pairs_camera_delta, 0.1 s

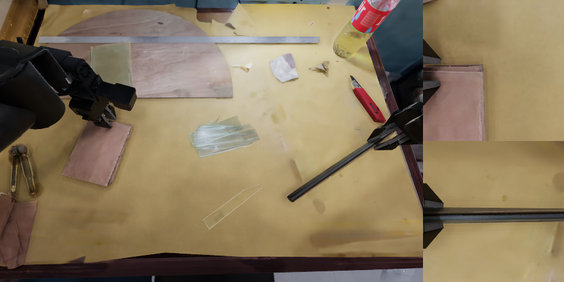R 446 1 548, -24 45 86, -51 -82 28, 18. L -299 -61 590, -4 40 91, -23 89 -40, 21. Camera 572, 2 -33 -94

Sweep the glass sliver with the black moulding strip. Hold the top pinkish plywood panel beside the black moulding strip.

R: position x=-52 y=+18 z=-6 rotation rx=-0.1 ry=+1.3 rz=+5.3 grip=-18 | L: position x=-2 y=+12 z=-2 rotation rx=-0.4 ry=+0.0 rz=+0.0 grip=-1
